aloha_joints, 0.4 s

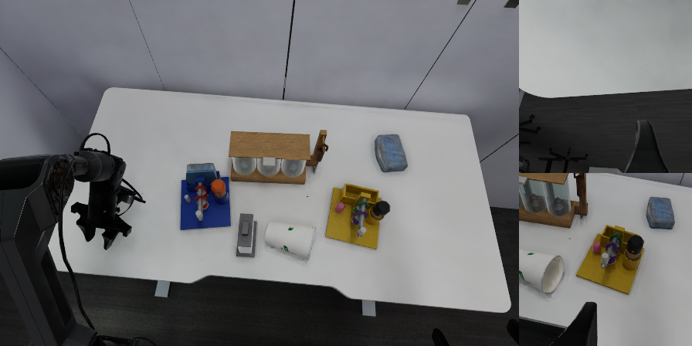R joints 2 -2 -27 7 67 -10, 98 -278 365, 81 13 -58, 19 -98 5, 100. L joints 12 131 -66 25 58 7, 232 429 75, -53 27 -81, -30 -95 -12, 39. Camera 83 24 858, 42 4 -91, 9 -100 0
[0.207, 2.291, -1.145, 0.429, 1.014, 0.123, 0.39, 0.035, -0.029, -0.470, 0.119, 1.177, -0.180, 1.00]

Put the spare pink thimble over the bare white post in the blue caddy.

[0.028, 2.302, -1.058, 0.769, 0.892, 0.245, 0.40, 0.035, -0.029, -0.470, 0.119, 1.177, -0.180, 1.00]
